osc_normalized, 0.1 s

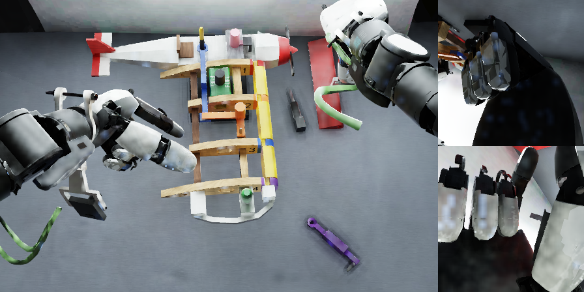R 643 -161 72, 1 26 -97, -100 -2 -1, 21, tips 38 96 69, 40 50 74, 25 72 4, 40 72 -9, 54 69 -26. L 460 110 132, 13 -98 -17, 77 20 -61, 88, tips 21 -128 72, 28 -15 77, 17 -69 6, 31 -69 -8, 46 -70 -20. Camera 169 52 745, 44 0 -90, 0 -100 0

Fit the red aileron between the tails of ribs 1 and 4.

[-0.002, 0.003, -0.053, 0.000, 0.000, 0.000, 0.60, 0.000, 0.000, 0.000, 0.000, 0.000, 0.000, 0.000, 0.000, 0.000, 0.000, 0.000, 0.000, 0.000, 0.000, 0.000, 0.000, 0.000, 0.000, 0.000, 0.000, 0.000, -0.92, 0.000, 0.000, 0.000, 0.000, 0.000, 0.000, 0.000, 0.000, 0.000, 0.000, 0.000, 0.000, 0.000, 0.000, 0.000]
